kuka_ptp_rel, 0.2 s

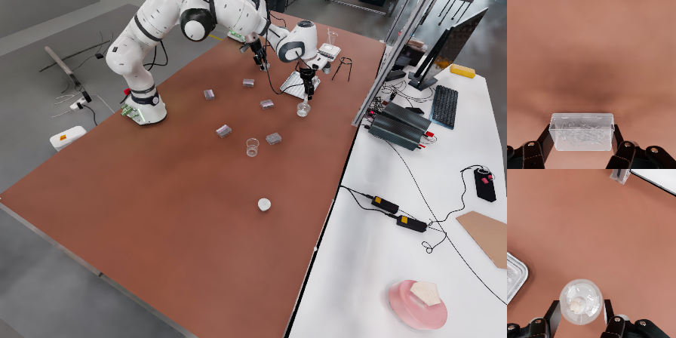R joints 24 48 12 -74 -13 138 5, 691 -82 136, 25 15 -96, 56 -83 2, 51. L joints -25 15 -27 -152 100 148 31, 293 234 17, 52 4 -85, -7 100 0, 66. Camera 860 -1152 860, -22 55 -81, 89 46 7

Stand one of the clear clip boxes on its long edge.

R: PTP_REL {A1 5.63, A2 -4.09, A3 -6.91, A4 -4.99, A5 -5.09, A6 -1.55, A7 15.37}
R: GRIP(89.8)
L: PTP_REL {A1 0.18, A2 -2.80, A3 -1.21, A4 0.75, A5 -13.29, A6 -0.80, A7 11.42}
L: GRIP(26.5)
